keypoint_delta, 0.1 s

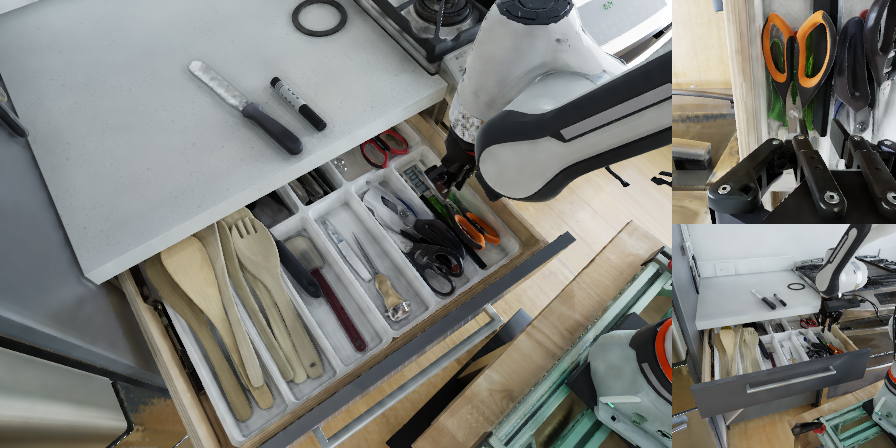R 196 620 386, 0 100 1, -85 0 -53, 28. Camera 574, 0 89 45, 100 0 0

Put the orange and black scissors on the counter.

R505519514498500497507501500
